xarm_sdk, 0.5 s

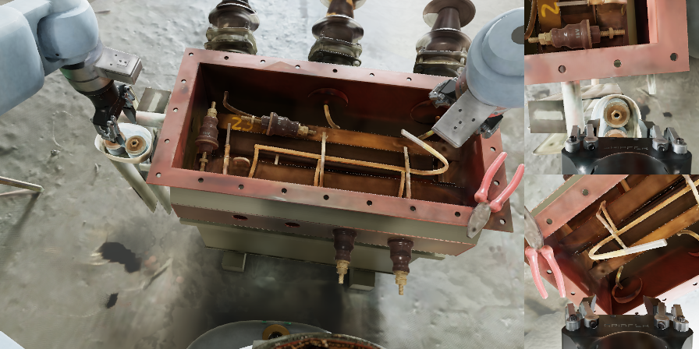R 485 -289 792, 35 -24 -91, 65 76 5, 67. L 498 320 672, -1 0 -100, -98 21 1, 55. Camera 108 28 1380, 40 2 -92, 4 -100 0
right.set_servo_cartesian([485.4, -288.8, 791.8, 176.7, 24.6, 137.9])
right.set_gripper_position(548)
left.set_servo_cartesian([497.6, 319.7, 671.6, 179.7, -0.3, -102.0])
left.set_gripper_position(451)

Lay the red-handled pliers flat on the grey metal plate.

right.set_servo_cartesian([369.6, -350.1, 761.5, 179.9, 27.6, 144.2])
right.set_gripper_position(553)
left.set_servo_cartesian([499.9, 319.2, 691.8, 180.1, -0.3, -102.0])
left.set_gripper_position(442)
